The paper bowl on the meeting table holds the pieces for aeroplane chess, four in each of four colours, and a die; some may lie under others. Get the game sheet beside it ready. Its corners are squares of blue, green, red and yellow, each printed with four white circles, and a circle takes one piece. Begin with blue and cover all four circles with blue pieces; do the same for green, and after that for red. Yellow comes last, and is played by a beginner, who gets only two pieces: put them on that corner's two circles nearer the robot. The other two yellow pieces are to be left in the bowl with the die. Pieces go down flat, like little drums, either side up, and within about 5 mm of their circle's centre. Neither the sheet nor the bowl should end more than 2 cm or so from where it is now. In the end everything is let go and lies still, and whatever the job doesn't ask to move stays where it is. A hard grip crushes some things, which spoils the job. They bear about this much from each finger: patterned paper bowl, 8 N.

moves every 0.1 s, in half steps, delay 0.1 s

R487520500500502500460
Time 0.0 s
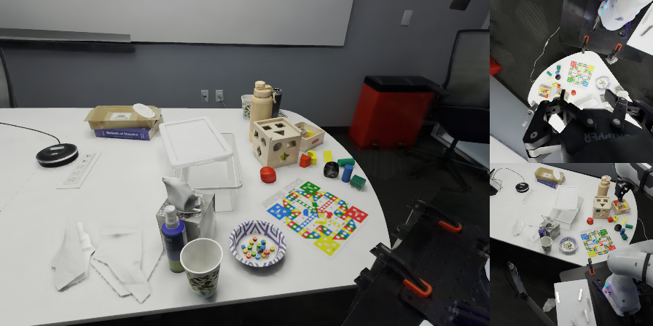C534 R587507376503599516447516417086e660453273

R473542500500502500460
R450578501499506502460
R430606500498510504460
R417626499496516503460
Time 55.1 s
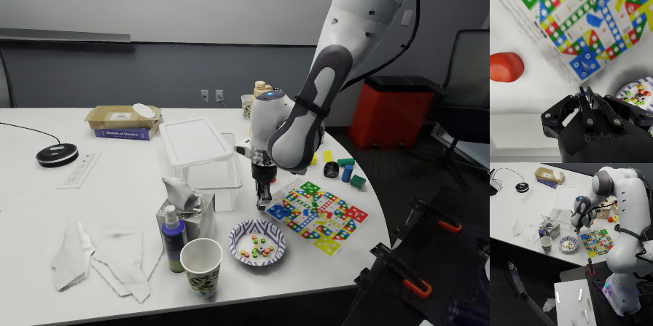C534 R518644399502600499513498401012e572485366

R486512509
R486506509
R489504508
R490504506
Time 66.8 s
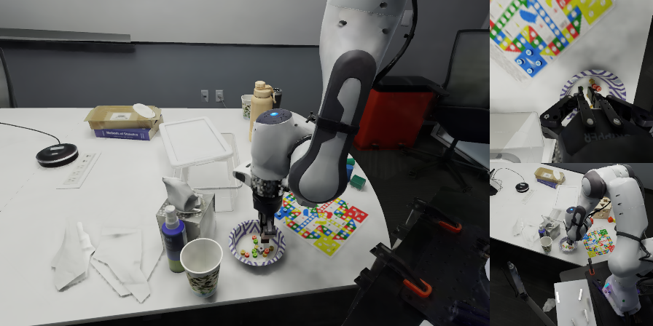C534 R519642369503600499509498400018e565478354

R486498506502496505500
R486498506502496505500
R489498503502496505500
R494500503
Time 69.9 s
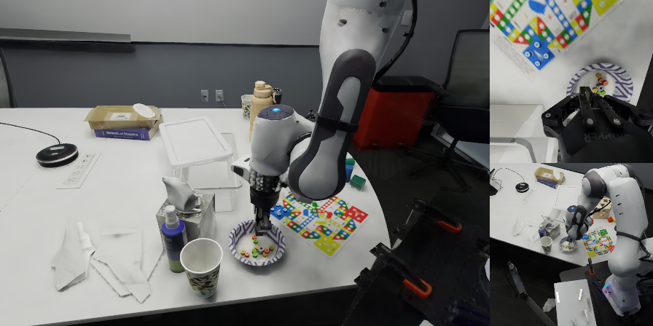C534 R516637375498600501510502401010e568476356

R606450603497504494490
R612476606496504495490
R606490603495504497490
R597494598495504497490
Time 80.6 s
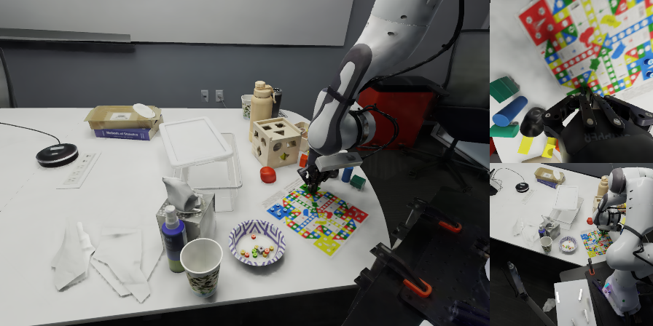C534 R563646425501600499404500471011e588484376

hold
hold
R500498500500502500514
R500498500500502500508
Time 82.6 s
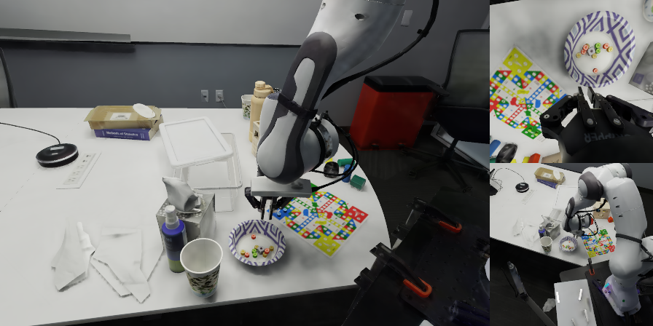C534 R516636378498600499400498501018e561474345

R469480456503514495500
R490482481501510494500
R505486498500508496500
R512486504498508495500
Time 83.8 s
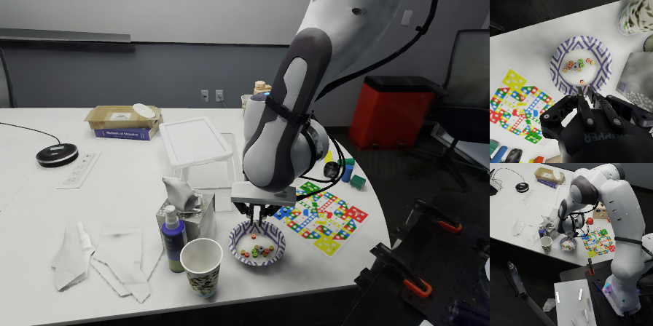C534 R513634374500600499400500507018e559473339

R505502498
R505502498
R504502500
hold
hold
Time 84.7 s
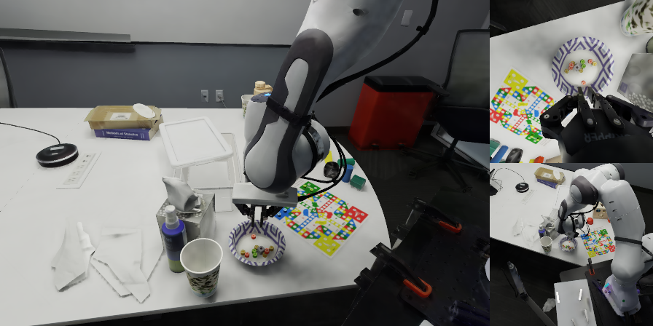C534 R513634374501600499400501506018e559473338

R496514435
R493520410502504501500
R494528409
R493534418503506504500
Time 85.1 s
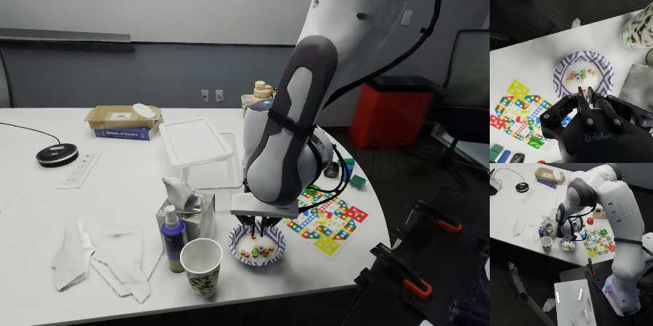C534 R513636363502600499400502507018e557473335

R493540449503504504500
R495544475501504503500
R496538495
R494530503500504504500
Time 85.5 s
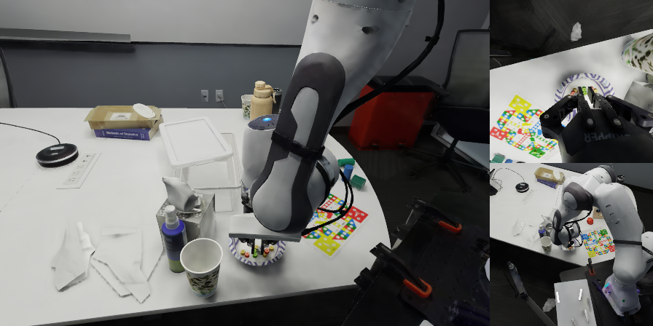C534 R514639355502600500400502507018e555474331

R487522507500504504500
R486518506500504504500
R484516505500504504500
R484516505500504504500
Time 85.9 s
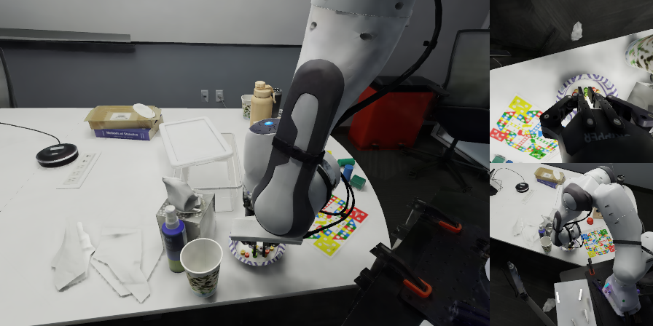C534 R514640356502600500400502508018e554476331

R487516504
R490514502
R495510502
R496504503
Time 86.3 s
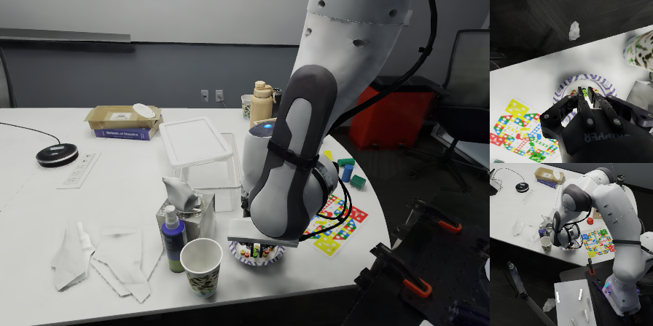C534 R513642356500600500400500510018e553477332

hold
hold
R503496499
R504496497
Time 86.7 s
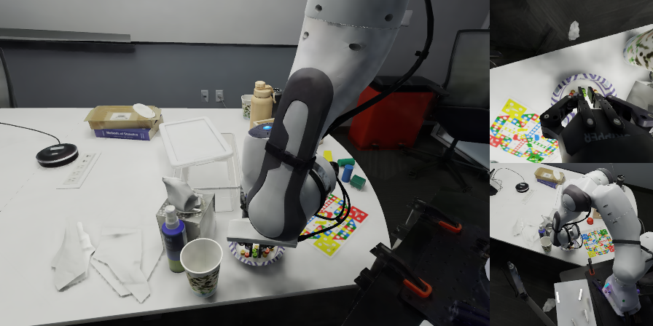C534 R512643357500600500400500509018e553478332

R504496497
R504496497
R504496497
R504496497
R503496499
R503496499
R503496499
R503496499
R504496497
R504496497
R503496499
R503496499
R503496499
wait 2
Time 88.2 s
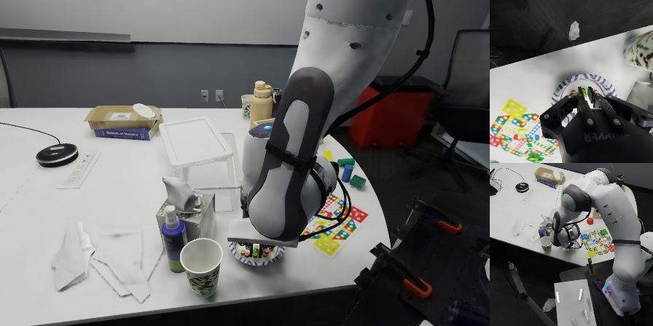C534 R513642356500600500400500509018e553478332

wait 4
R497506501
R496512503
R496518503
R496522503
R499528502
R500532500
R499530502
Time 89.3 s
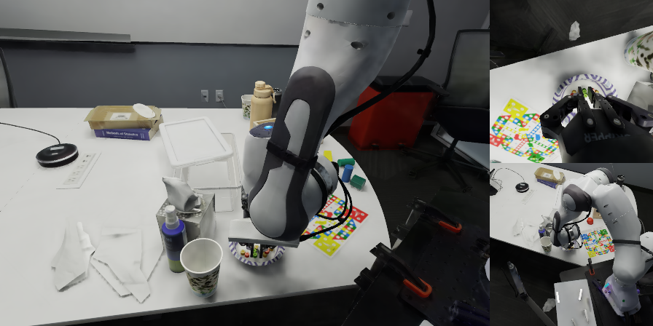C534 R513643356501600500400501509018e553478332

R495528502
R491524504
R488522505
R487520507
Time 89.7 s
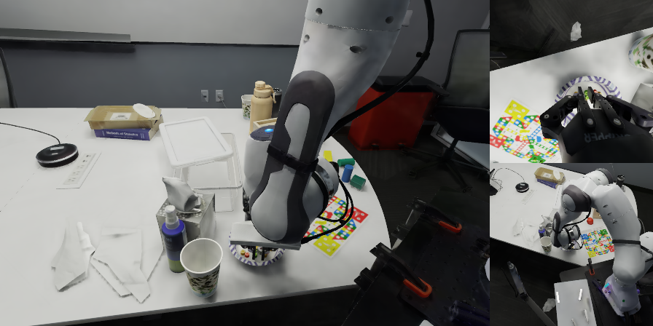C534 R514644355501600500400501508018e553479332

R487520507
R490520506
R491516504
R494510503
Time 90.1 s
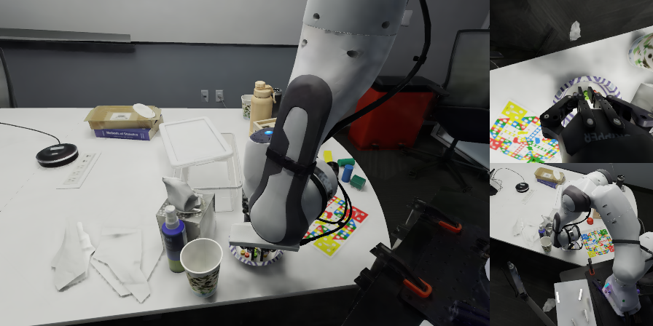C534 R513645356500600500400500509018e552480332

R494512503
R496510503
R498510504
R501510503
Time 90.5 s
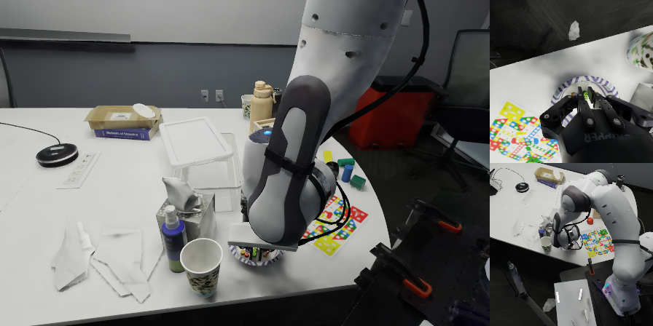C534 R513645356500600500400500509018e552480333

R501506503
hold
R497494501
R497494501
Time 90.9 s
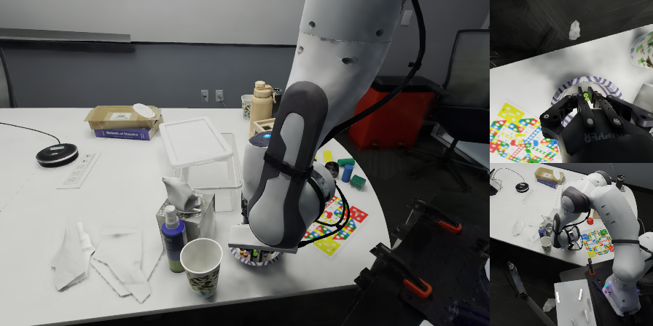C534 R513647356500600500400500509018e552481333

R497494501500500500481
R498494499500500500481
R500496500500500500484
R503496499500500500489
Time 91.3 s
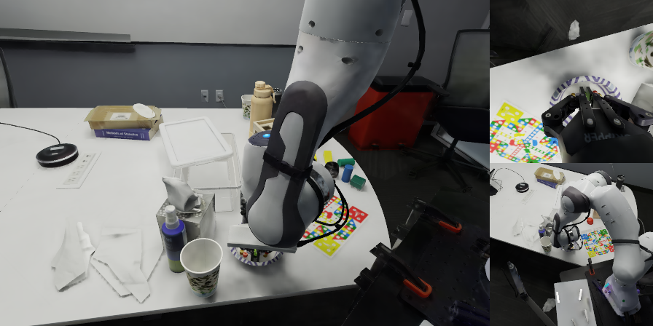C534 R512647357500600500400500509011e552481333

R503472499500500500489
R504448497500500500489
R515416515500496500490
R532388530499492497490
R562402562497478496490
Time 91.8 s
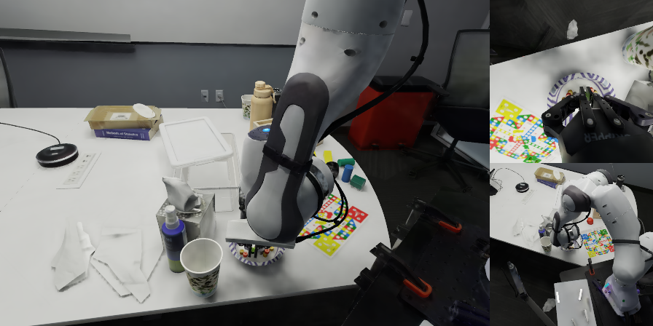C534 R511641359498600501400498507011e554477334

R587424584497464494490
R605454602497446494490
R612476610497436494490
R608488608497428494490
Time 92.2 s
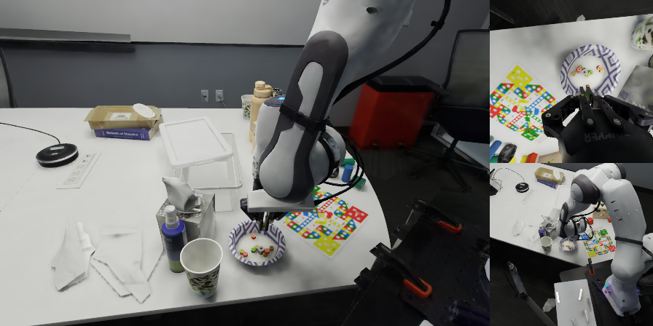C534 R522633376499600502401499485011e563471342

R597492603497426496490
R589492598496424498490
R584494598496422498490
R580496603496422498490
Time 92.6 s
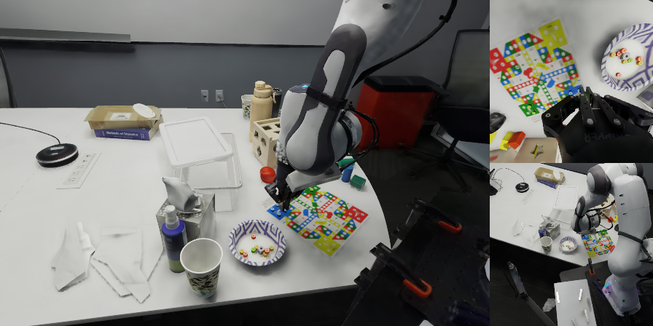C534 R538634396499600501416500446011e575470358

R578498606497422496490
R576502610497422496490
R573508610497422496490
R573512610497424496490
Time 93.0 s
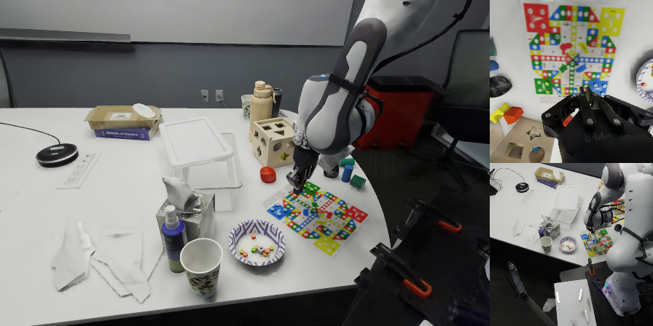C534 R549633411499600501439500420011e586471367

R574516613497424496490
R570528611497434496490
R567538609497442496490
R548558581497458496490
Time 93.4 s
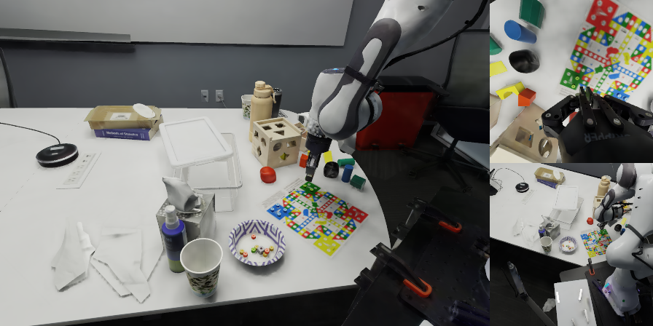C534 R561634429499600501469500405011e597476376

R529576553497472496490
R506576523497484496490
R495570506497490496490
R490546502499494497490
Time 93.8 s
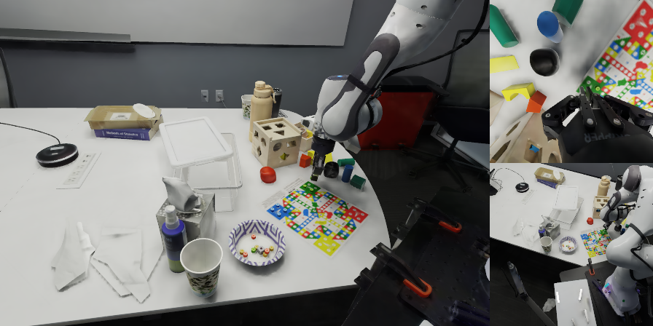C534 R565644435499600499479499402011e602484382

R494526503
R495512504
R496504503
R497502501
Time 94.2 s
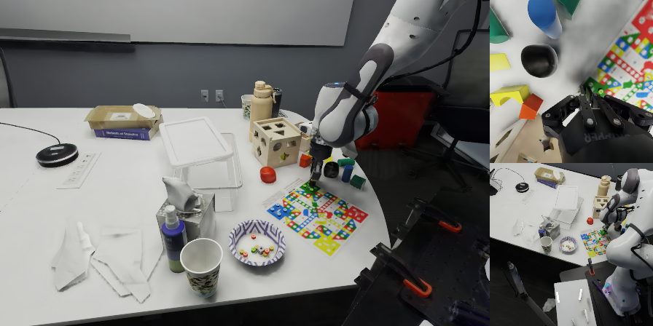C534 R565646436499600499480499402011e601487383

R498504499
R499504497
R501504498
hold
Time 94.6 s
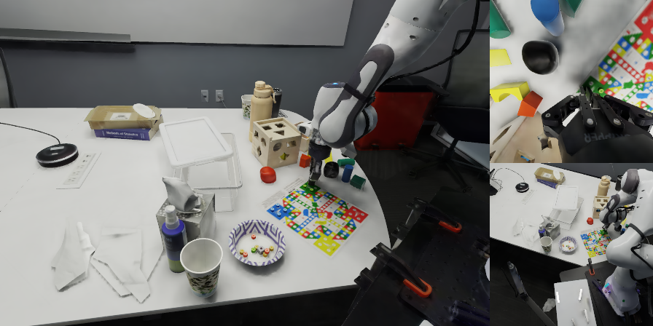C534 R564646436499600500482499402011e601488383

R504500500
R504500502
hold
hold
